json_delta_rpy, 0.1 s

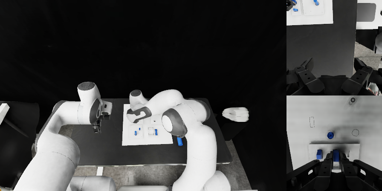R 533 40 39, 0 0 -100, 2 -100 0, 11. L 331 247 307, -2 1 -100, -100 1 2, 85. Camera -111 21 1093, 65 -3 -76, -2 -100 2

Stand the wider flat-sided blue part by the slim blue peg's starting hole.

{"right": {"position": {"x": -0.1, "y": -0.5, "z": 2.8}, "grip": 0.00}}
